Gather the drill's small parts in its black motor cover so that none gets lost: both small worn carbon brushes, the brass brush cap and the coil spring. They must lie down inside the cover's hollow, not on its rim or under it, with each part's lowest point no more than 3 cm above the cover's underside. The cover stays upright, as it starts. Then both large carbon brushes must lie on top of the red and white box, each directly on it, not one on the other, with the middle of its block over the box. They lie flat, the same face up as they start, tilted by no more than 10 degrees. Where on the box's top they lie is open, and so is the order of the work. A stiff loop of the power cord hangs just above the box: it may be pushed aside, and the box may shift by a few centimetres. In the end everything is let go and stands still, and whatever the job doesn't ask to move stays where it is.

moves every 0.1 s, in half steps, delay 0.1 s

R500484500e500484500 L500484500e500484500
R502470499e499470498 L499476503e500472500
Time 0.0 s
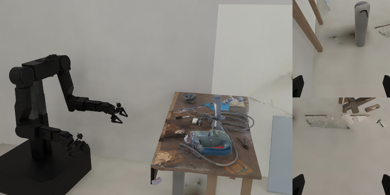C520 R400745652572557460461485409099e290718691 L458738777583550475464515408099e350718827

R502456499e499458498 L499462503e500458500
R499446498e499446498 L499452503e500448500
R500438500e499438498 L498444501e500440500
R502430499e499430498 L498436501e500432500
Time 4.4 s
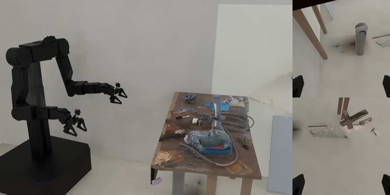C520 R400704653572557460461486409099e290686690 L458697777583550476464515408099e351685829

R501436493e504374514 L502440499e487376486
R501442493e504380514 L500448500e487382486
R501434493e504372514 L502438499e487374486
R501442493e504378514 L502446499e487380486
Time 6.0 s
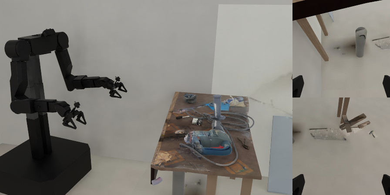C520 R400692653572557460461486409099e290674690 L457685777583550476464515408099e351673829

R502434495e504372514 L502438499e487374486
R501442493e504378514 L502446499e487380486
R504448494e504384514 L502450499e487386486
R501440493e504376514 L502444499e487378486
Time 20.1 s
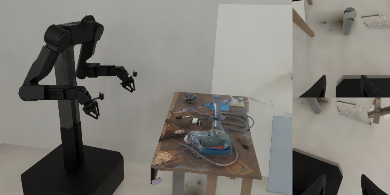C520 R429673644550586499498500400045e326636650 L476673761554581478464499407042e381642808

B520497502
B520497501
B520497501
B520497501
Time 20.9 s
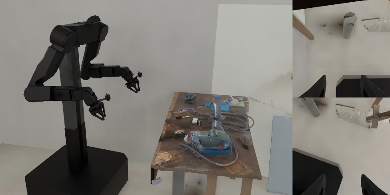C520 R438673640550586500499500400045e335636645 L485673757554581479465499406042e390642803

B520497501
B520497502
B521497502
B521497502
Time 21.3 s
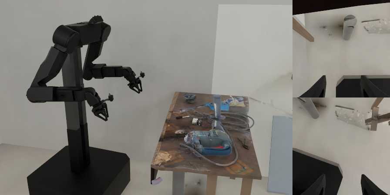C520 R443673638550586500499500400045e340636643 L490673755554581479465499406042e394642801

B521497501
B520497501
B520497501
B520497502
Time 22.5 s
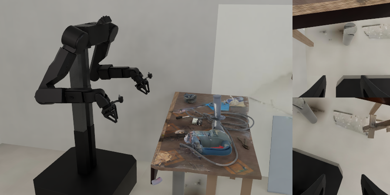C520 R457673631550586500500500400045e354636636 L503673749555581479465499406042e407642795

B520497502
B520497501
B520497501
B520497501
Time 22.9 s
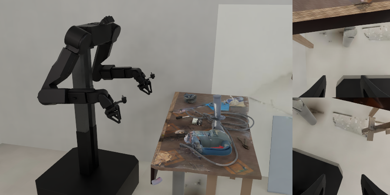C520 R462673629550586500500500400045e359636634 L508673747555581479466499406042e412642792

B520497501
B520497502
B520497502
B520497502
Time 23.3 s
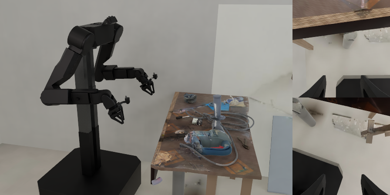C520 R467673627550586500500500400045e364636631 L512673745555581479466499406042e416642790

B520497501
B520497501
B520497501
B521497502
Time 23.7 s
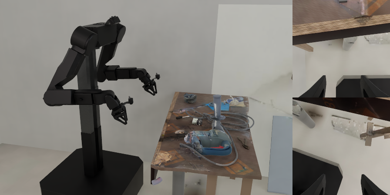C520 R471673625550586500500500400045e369636629 L517673744555581480466499406042e420642788

B521497502
B521497501
B520497501
B520497502
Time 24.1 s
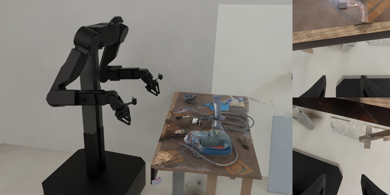C520 R476673623550586500501500400045e374636627 L521673742555581480466499406042e425642786

B520497502
B520497502
B520497501
B520497501
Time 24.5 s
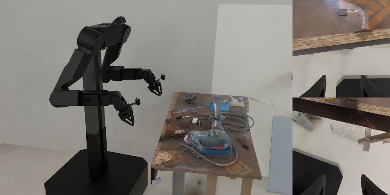C520 R481673622550586501501500400045e378636625 L526673740555581480467499406042e429642784

B520497501
B520497501
B520497501
B520497502
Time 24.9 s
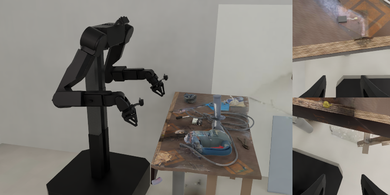C520 R486673620550586501501500400045e383636623 L530673738555581480467499406042e434642782

B520497502
B520497502
B520497501
B520497501
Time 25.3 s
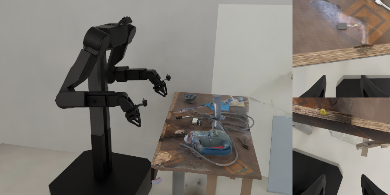C520 R491673618550586501501500400045e388636620 L535673736555581480467499406042e438642780

B520497501
B520497502
B520497502
B520497502
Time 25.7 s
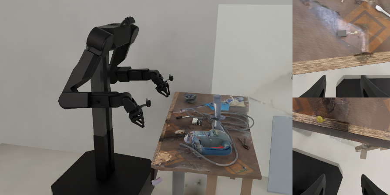C520 R496673616550586501502500400045e393636618 L539673734555581480467499406042e442642778

B520497501
B520497501
B520497501
B520497502
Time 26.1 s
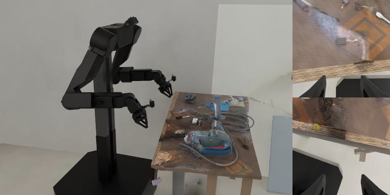C520 R500673614550586501502500400045e397636616 L544673733555581480467499405042e447642776

B520497502
B520497502
B520497501
B520497501
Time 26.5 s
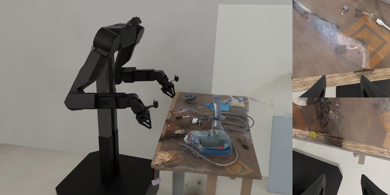C520 R505673612550586501502500400045e402636614 L548673731555581481468499405042e451642774

B520496501
B520496501
B520497501
B520497502
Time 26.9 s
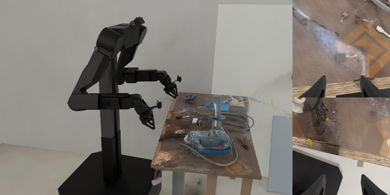C520 R510673610550586501502500400045e407636612 L553673729555581481468499405042e456642772

B520497502
B520497502
B520497501
B521497501
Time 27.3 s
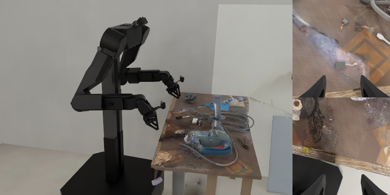C520 R515673608550586501503500400045e412636610 L557673727555581481468499405042e460642770

B521497501
B521497501
B520497502
B520497502
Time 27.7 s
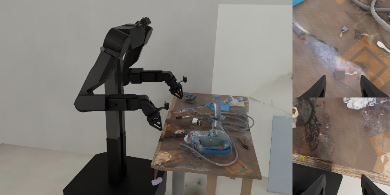C520 R520673606550586502503500400045e417636607 L562673725555581481468499405042e465642768

B520497502
B520497501
B515497501
B510498501
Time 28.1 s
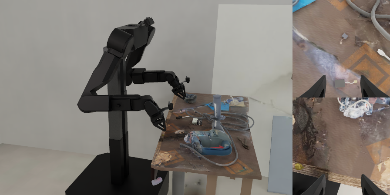C520 R524673604550586502503500400045e421636606 L567673724555581481469499405042e469642766

B506498501
hold
hold
hold
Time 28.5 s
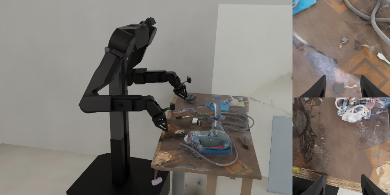C520 R526673604550586502503500400045e423636605 L568673723555581481469499405042e471642765

hold
L503502497504506505500
L509506495507512508500
L527508491509522510500
L531516486514530517500
L539522485517536522500
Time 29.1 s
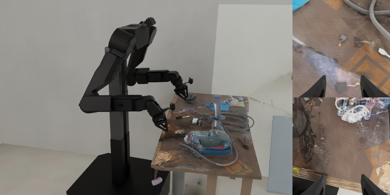C520 R526673604550586502503500400045e423636604 L570674723547586481458502409042e479642769

L543524482518542524500
L546528487521542525495
L545530490523542526495
L541530489520538523500e627470522
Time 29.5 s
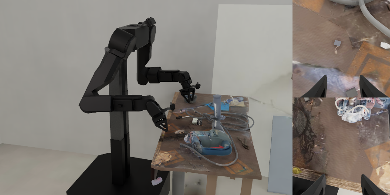C520 R526673604550586502503500400045e423636604 L577678719525595482432504427039e501641775

L535528491517534522500e618464521
L524530503518528517500
L520528496512518513500
L512538492506508511500e550482499
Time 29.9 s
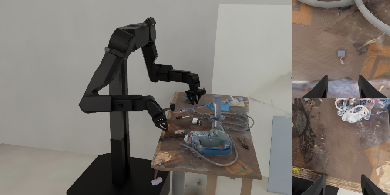C520 R526673604550586502503500400045e423636604 L583683718510599489417502444037e521636778

L515546489e544482501
L512544505507502502500
L505538503
L501530497
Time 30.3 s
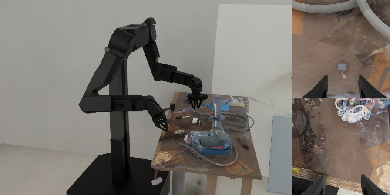C520 R526673604550586502503500400045e423636604 L586690716506599490416500446037e528634777

L502522493e516492499
L501512489e516492499
L501504497
L505500503
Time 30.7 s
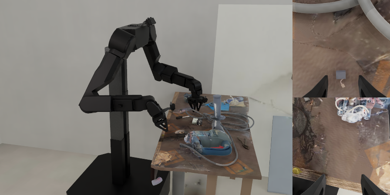C520 R526673604550586502503500400045e423636604 L585694715506599491415500447037e529633777

hold
hold
hold
hold
hold
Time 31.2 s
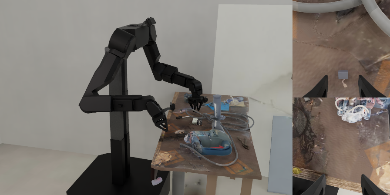C520 R526673604550586502503500400045e423636604 L586694716506599491415501447037e530633777

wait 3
L503502497498500501500
L506508494
L505512496
L499514496
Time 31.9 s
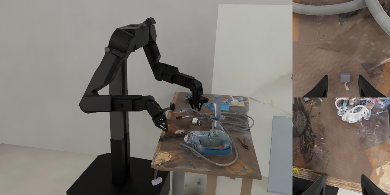C520 R526673604550586502503500400045e423636604 L587695716506599491416500446037e530633776

L494510496498502501495e507494502
L494506494498502501495e507494502
L494502496501504502492
L495502497501502502492
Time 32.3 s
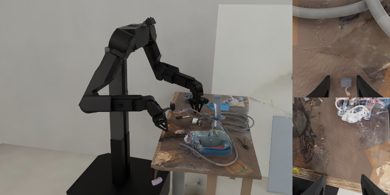C520 R526673604550586502503500400045e423636604 L587696715506599490415500447031e532632777

L495502497500500500492
L494502500500500500492
L494502500501502502492
L496502499500502500492
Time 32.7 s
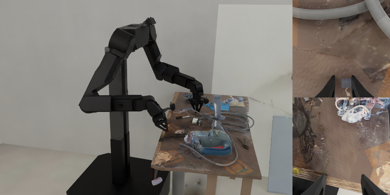C520 R526673604550586502503500400045e423636604 L587696715506599490415500447018e532632777

L496502499500500500493
L496500501502500499494
L496500499500500500495
L496500499500500500495
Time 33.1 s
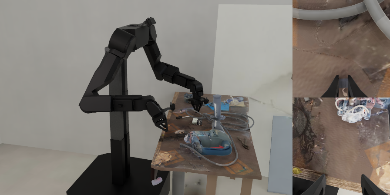C520 R526673604550586502503500400045e423636604 L587696715506599489415500447010e532632777

L496502499501500502495
L494486502501500502506
L495468504
L498448507
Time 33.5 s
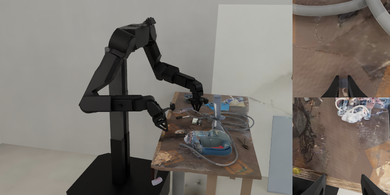C520 R526673604550586502503500400045e423636604 L586696715504599491415499447010e532632777

L506434519
L510436545498490494500e499456555
L506446563498482494500e492448566
L499452597503476495500
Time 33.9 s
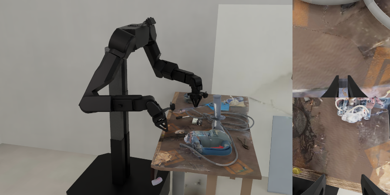C520 R526673604550586502503500400045e423636604 L585686721505599490418498443010e530627784

L491454602499470498500
L497448610499468496500
L504444612500468494500e470416577
L503456596501474496500e481418565
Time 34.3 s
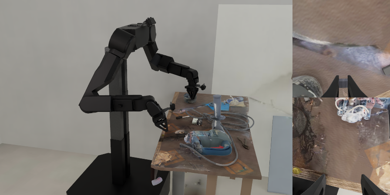C520 R526673604550586502503500400045e423636604 L582680742506599491433497426010e523617798

L501468588505482496500
L507486563499484496500
L509500556497488499500
L519502553499492498500
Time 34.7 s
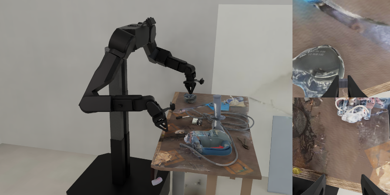C520 R526673604550586502503500400045e423636604 L582676756508599493443498418010e519606807

L523506552504494499500e508474512
L518504536e511478507
L516502531
L514498512
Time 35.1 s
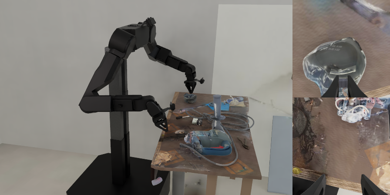C520 R526673604550586502503500400045e423636604 L584678764508599494445499417010e519602809

L513494508
L513490502
L513490502
L513490502
L513490502
L513490502
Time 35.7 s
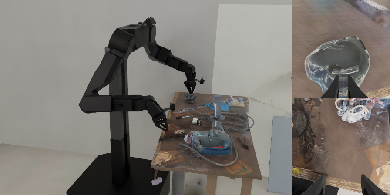C520 R526673604550586502503500400045e423636604 L584679765508600494445499416010e519602809

L509494501
L504496501
hold
hold
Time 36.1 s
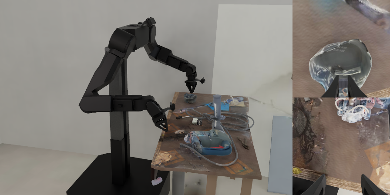C520 R526673604550586502503500400045e423636604 L585678766508599494445499416010e520602809

L504510499
L506522498
L501534497
L496544495
L494542494
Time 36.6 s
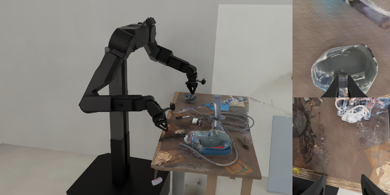C520 R526673604550586502503500400045e423636604 L587682766509599494445500416010e520603808

L494534496
L497526497
L496524495
L496516493500500500514
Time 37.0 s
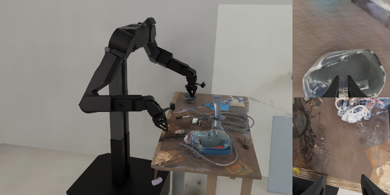C520 R526673604550586502503500400045e423636604 L586687766509599494446499416010e521606806

L498508492498500501511
L498506492500502500506
L498506494
L496506493
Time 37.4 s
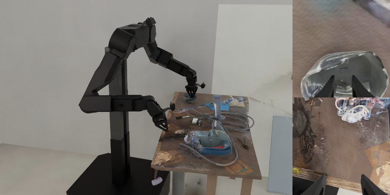C520 R526673604550586502503500400045e423636604 L586688766509599493446499416021e521607806

L496506493
L496488493
L497470497
L499444496
